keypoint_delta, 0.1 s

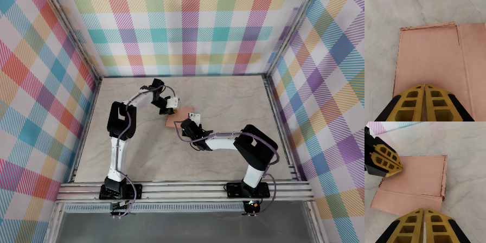R 23 891 495, -20 61 77, 97 22 8, 0. L -54 909 597, 65 76 1, -13 12 -98, 0. Camera 963, -1 86 50, 100 1 0

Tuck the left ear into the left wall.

R509518501480496494479501495 L499502499500500500500500501
